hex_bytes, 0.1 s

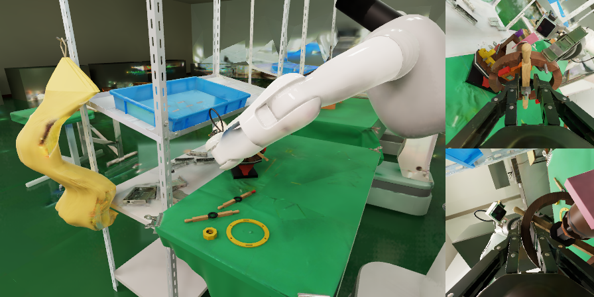R 91 316 1017, -57 19 -80, 30 95 2, 16. L 89 351 986, 20 27 94, 65 -76 8, 24. Camera 551, 0 35 94, 100 0 0

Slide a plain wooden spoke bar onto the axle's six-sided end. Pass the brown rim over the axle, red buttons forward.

800800800800800800FFF7F9809783800800800BB9
